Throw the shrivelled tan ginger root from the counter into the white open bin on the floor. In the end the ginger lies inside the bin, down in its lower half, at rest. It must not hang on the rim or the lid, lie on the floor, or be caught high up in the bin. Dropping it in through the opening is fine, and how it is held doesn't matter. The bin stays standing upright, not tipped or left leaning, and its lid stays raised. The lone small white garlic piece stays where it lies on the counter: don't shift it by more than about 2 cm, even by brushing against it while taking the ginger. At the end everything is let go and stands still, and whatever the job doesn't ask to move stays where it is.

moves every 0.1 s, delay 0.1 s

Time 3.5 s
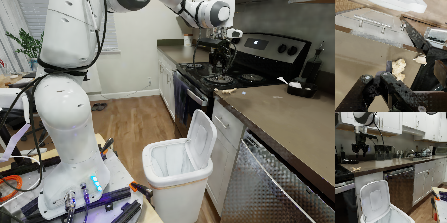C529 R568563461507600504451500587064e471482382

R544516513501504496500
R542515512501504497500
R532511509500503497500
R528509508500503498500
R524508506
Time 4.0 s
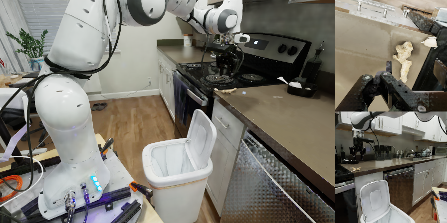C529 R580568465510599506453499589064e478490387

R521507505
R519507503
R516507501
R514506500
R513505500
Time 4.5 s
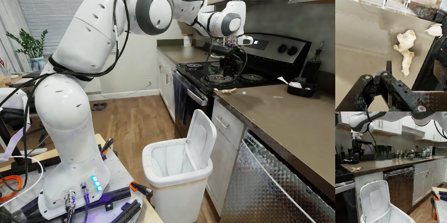C529 R585570467511599507454499589064e482496389

R513505500
R512504499
R509504498
R507503497
R505502497
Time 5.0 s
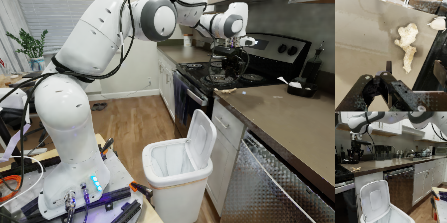C529 R588572468511599507455499589064e484500390

R503501496
R503501496
R502501495
R502501496
R502501497
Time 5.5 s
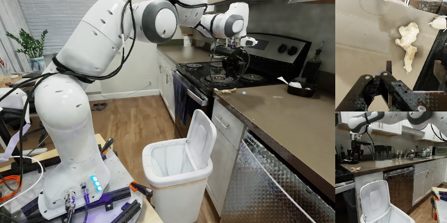C529 R588572468510599506455499589064e485501391

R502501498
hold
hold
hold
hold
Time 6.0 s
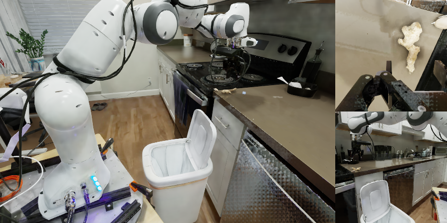C529 R589572467511599505455500589064e486502391

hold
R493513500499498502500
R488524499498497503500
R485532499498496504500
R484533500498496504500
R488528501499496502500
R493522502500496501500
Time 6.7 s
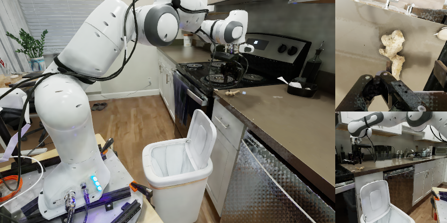C529 R585581466505600502455501589064e486503392

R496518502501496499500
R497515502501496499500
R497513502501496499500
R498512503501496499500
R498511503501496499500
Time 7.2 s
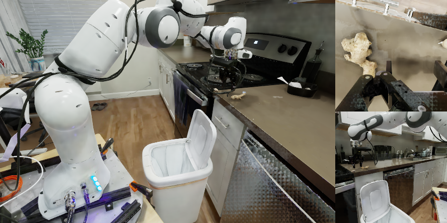C529 R584586466504600501454501589064e487505392

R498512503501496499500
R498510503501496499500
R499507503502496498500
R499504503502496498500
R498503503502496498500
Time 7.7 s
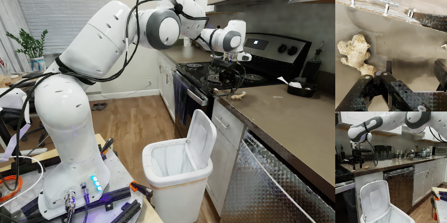C529 R585589466504600501454501589064e487505392

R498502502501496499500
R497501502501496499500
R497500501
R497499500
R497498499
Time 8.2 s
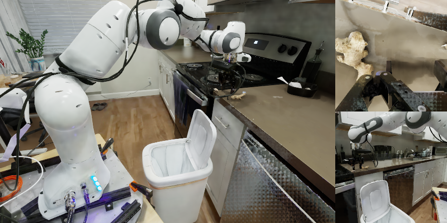C529 R585590467505600503451500587064e487505392

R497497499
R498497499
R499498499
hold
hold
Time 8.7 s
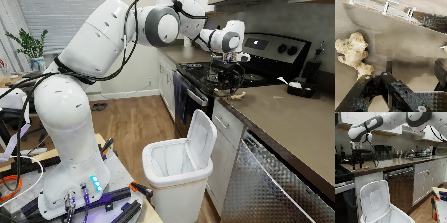C529 R584589467505600503451500587064e486504392

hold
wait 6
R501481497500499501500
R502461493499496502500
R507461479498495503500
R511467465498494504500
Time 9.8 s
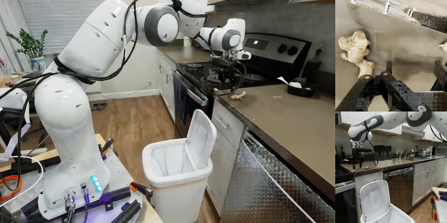C529 R584583466505600502448501586064e487503391

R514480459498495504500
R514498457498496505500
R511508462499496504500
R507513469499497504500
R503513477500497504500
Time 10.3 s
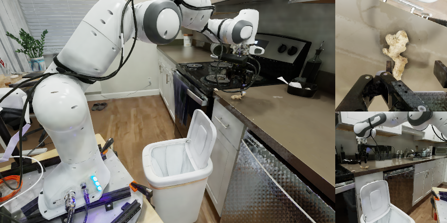C529 R591581451502600500444502583064e488501386

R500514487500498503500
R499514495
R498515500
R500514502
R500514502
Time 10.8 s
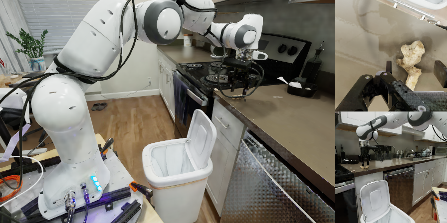C529 R591585447500600498443502582064e489501385

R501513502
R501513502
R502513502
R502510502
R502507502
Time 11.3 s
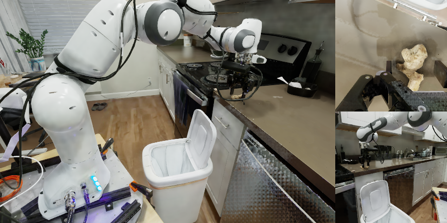C529 R591589447500600498443501582064e489502385

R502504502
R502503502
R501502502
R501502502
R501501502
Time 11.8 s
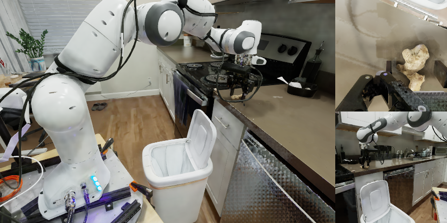C529 R591590447500600499443501582064e490502385

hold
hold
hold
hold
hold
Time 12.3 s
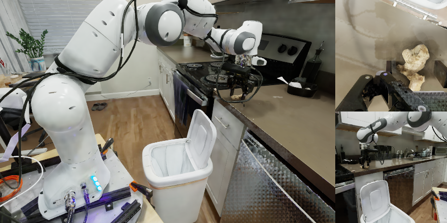C529 R591590447500600500443500582064e490502385

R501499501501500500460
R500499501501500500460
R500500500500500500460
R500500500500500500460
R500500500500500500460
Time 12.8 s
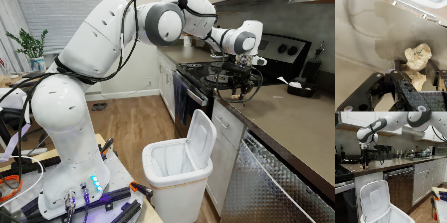C529 R591590447500600500443500582042e490502385

R500500500500500500460
R500500500500500500460
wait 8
R500487500
R500474500
R488457497
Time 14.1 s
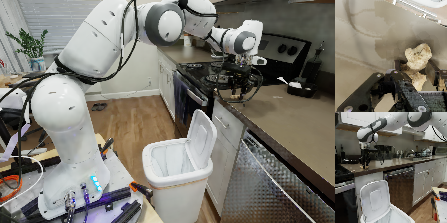C529 R592588448501600501443500582042e489501384

R473443492499502501490
R458449488499503502490
R446460484498505502490
R437475481498507503490
R445488482497507503490
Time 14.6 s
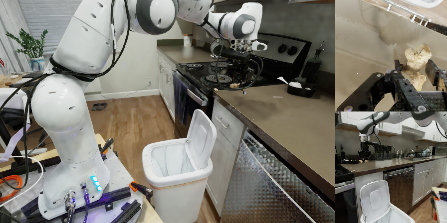C529 R585572447501600502444499583042e483492381

R445495482498507501490
R444500482499507500490
R440501481499508500490
R448500482499507500490
R446499482499507500490
